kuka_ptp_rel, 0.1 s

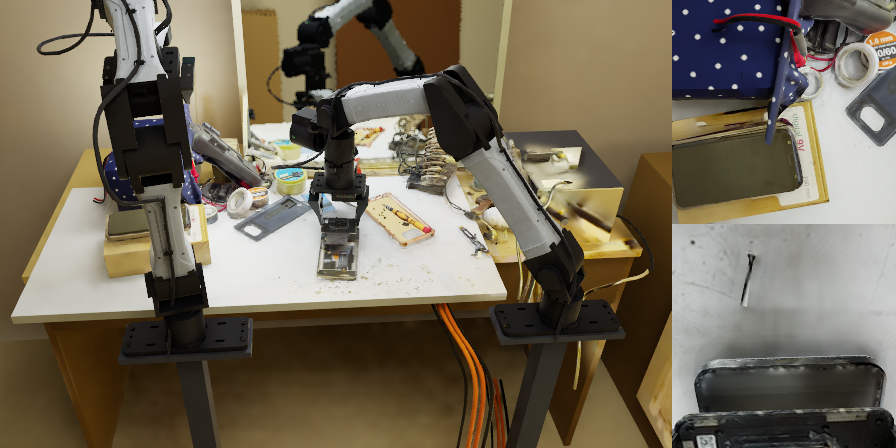R joints 50 135 113 -68 0 58, 292 38 40, -1 0 -100, -14 -99 0, 69. L joints 13 77 99 -85 6 11, 274 353 321, 47 -1 -88, 0 -100 1, 98. Camera -772 121 788, 81 -6 -58, -7 -100 0

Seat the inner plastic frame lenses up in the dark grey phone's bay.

R: PTP_REL {A1 -0.09, A2 0.25, A3 -0.07, A4 0.41, A5 0.00, A6 -0.10}
R: GRIP(62.3)
